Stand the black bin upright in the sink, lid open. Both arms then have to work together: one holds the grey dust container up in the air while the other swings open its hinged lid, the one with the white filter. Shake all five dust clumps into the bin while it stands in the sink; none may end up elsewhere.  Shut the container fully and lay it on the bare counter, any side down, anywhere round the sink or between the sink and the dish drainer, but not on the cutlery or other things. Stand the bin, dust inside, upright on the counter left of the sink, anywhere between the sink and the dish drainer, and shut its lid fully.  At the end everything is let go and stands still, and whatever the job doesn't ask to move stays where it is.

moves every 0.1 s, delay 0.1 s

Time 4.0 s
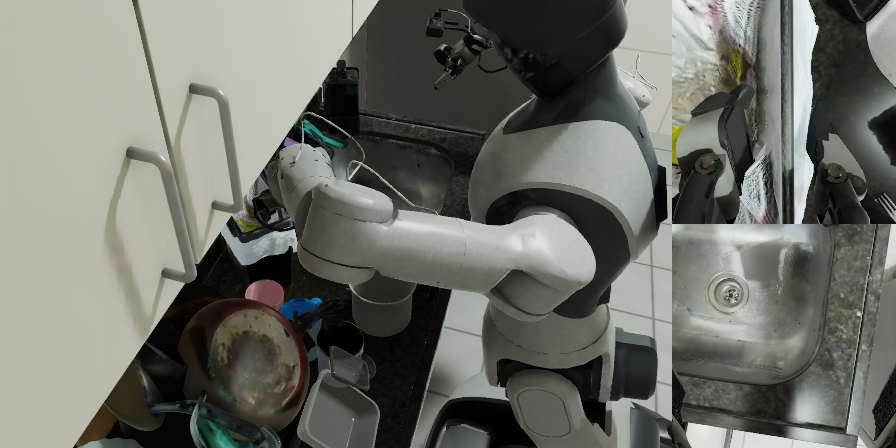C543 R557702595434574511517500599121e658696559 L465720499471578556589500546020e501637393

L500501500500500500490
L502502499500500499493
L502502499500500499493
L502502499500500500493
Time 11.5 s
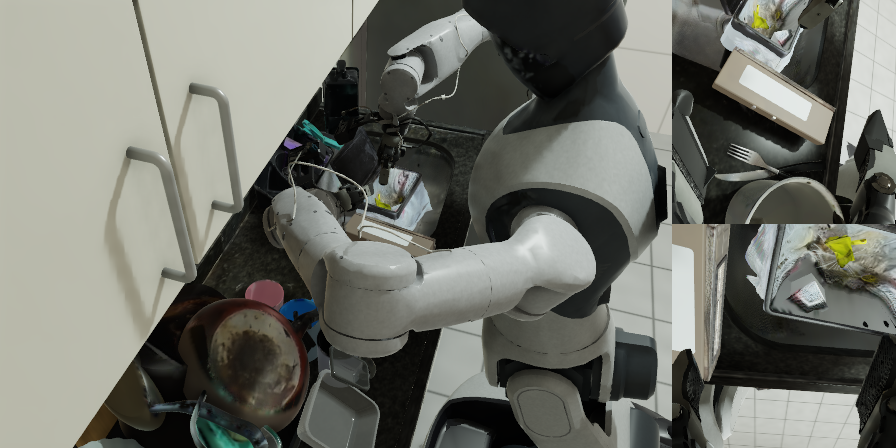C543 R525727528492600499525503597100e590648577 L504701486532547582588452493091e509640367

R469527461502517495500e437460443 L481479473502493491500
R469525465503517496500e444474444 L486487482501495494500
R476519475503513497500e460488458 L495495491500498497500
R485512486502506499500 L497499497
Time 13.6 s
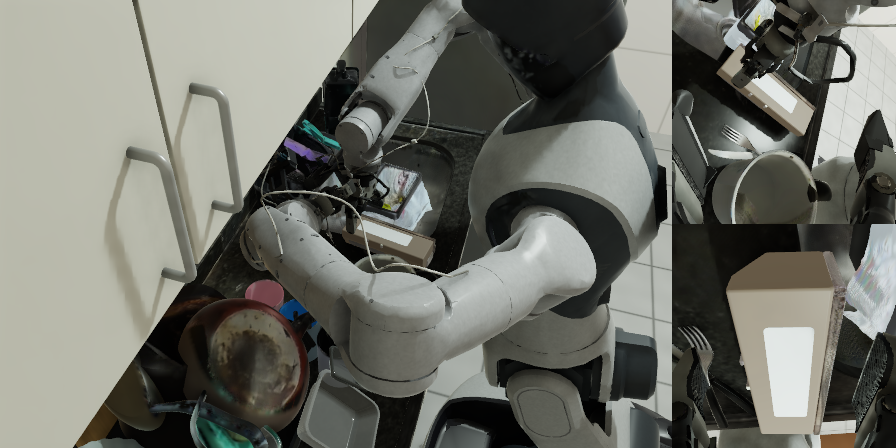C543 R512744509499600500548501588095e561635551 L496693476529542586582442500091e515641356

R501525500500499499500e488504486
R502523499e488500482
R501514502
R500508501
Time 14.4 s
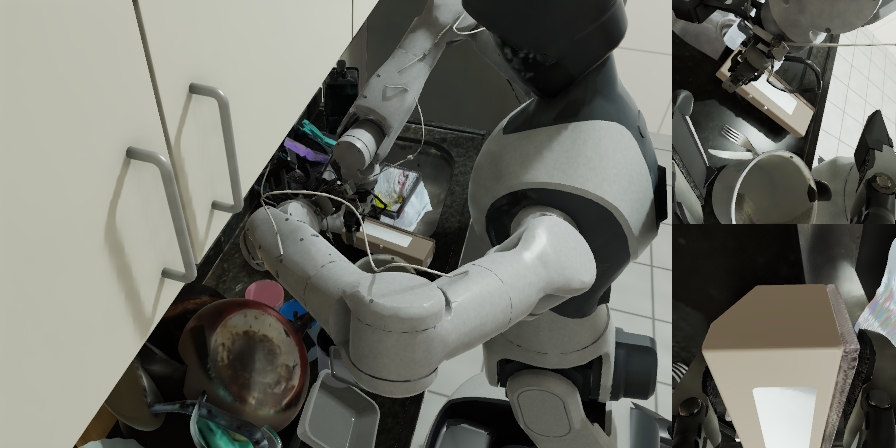C543 R511754509500600500548500588078e556635544 L496693476529542586582442500091e515641356

R502502501501500500460
R502502500500500500460
R502502500
R502502500
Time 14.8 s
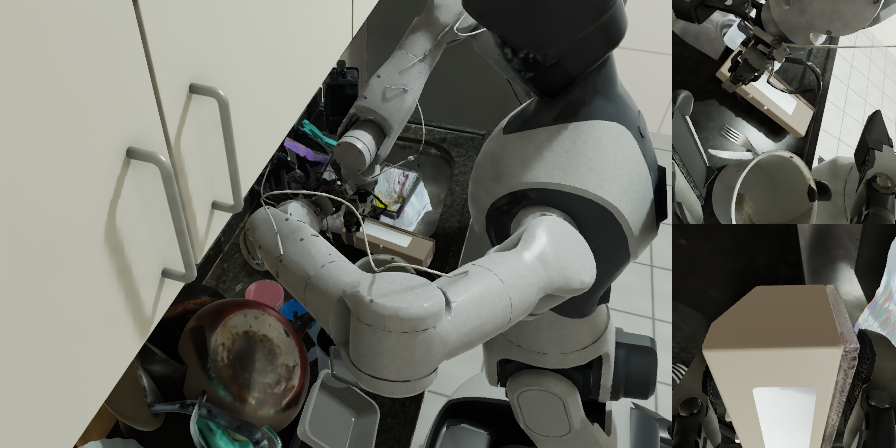C543 R511754509499600500548500588078e556634543 L496693476529542586582442500091e515641356

R502502500
R502502500
R502502500
R502502500
R502502500
R502502500
R502502500
R502496500
R502491500
R500477501500499500490 L501500500
R497466501500497501490e514472491 L501501501501500499500
R491452504501492505490e522463490 L504503508502496494500
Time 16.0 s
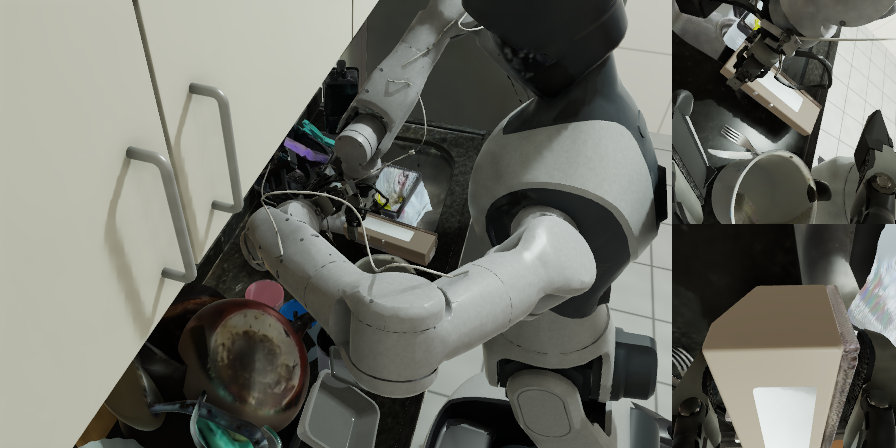C543 R512748510500600500546500589078e559630543 L497693476530541586582442500091e515642357

R488444508503487508490 L508507514502493489500
R482438510503483511490 L516513522503490483500
R479435510503480513490 L519516529505486478500
R480440510503481513490 L524520532505485474500
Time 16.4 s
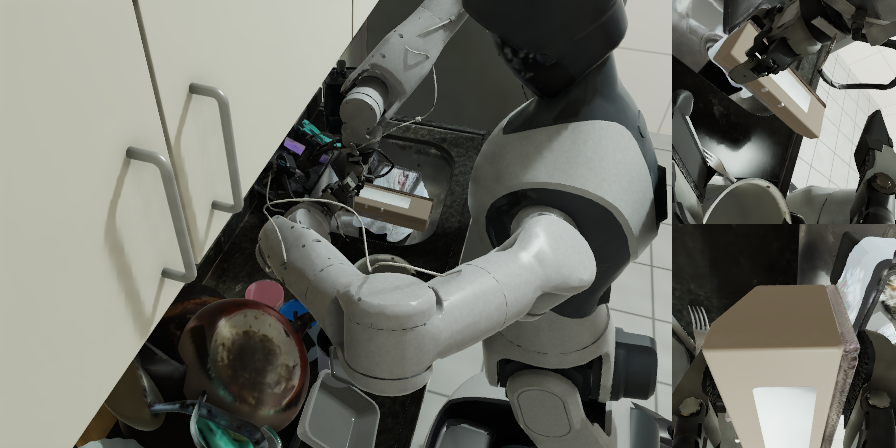C543 R506726513488599502526501597078e569617540 L499695483524532592569428507091e512644359

R483447509502483511490 L525521534505485473500
R488463506501488507490 L524519535505487476500
R491475505501493505490 L522517535505489479500
R496488503501497503490e506500506 L517513534503493486500
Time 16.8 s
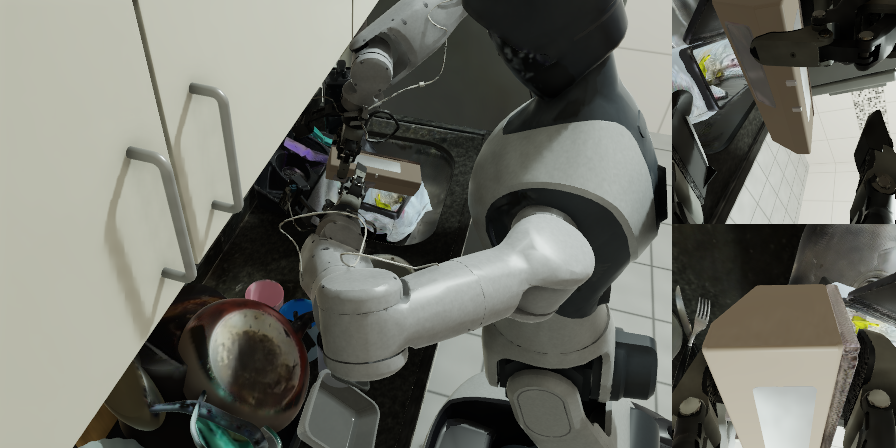C543 R500708516475597501504500600078e580610541 L506702497511518598537408512091e505650368

R498495501e503502506 L514510533502496492500
L507505533501498497500
R502501499 L505505532e490495541
R501501499 L503503529e493491539
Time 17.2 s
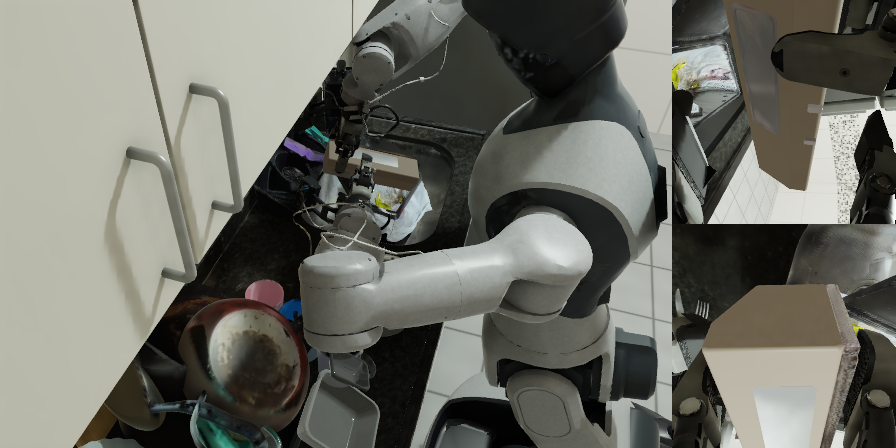C543 R499706516473596502502499600078e581609542 L510706510507514599526404512091e499654381

L503504525
L501502517
L501501511
L500500506500500500460e500491514
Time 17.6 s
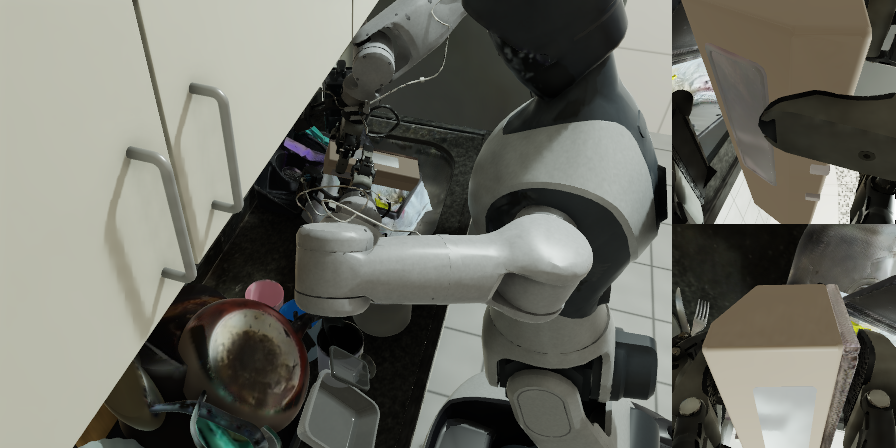C543 R500706516473596501502499600078e581609542 L511707518507515599526404512091e498652392

L500500504500500500460e501488513
L499500502500500501460
L500498501501500500460
L500498501500500500460
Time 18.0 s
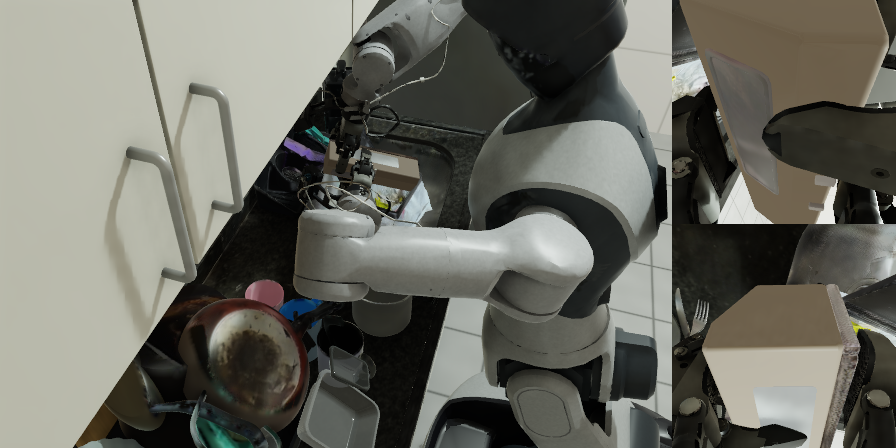C543 R500706516473596501502499600078e581609542 L511708519507515599526404512064e498650395

L500498501500500500460
L500498501
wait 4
Re501493488
Re503487474
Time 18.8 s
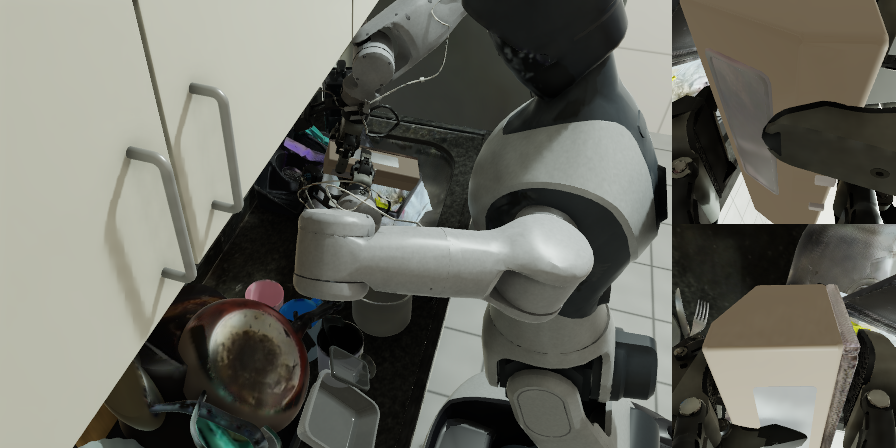C543 R499706516473596501502500600077e581608539 L511708519507515599526404513064e498650395

Re503485465 L500498501
Re502486462 L500498501
Re502488462 L500498501
Re501491463 L500498501
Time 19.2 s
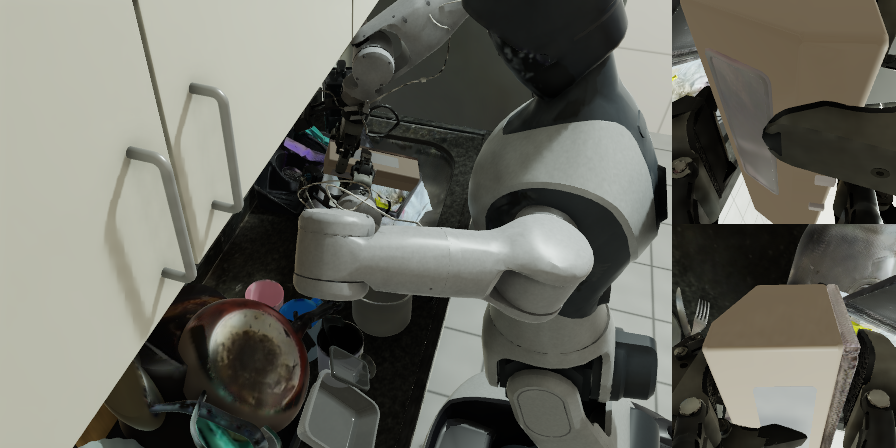C543 R500706516474596501503500600077e582604530 L511708519507515599526404513064e498650395

L499498501
L499498500
hold
hold
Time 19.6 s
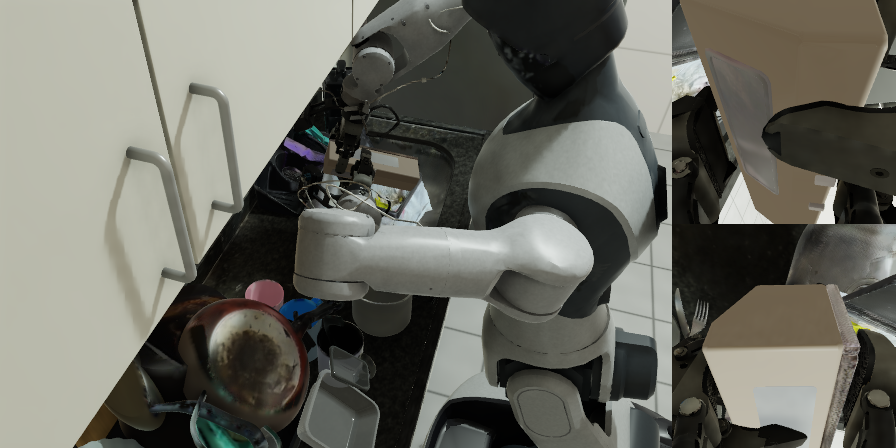C543 R499706516473596502503499600077e582602522 L511708519507515599526404513064e498650395

hold
R501500499499500500519
R500500499499500500519
R501500500500500500517
R500500503 L500502499
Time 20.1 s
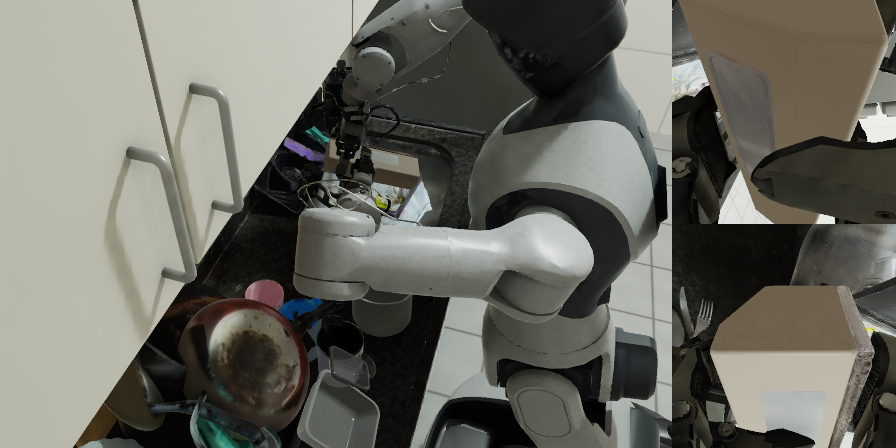C543 R500706515474596500502500600094e582602522 L511707520508514599526404512064e498650395

R500500503 L500503499
R499499502 L500503499
L500503499
R501494501 L500502500
R503488501
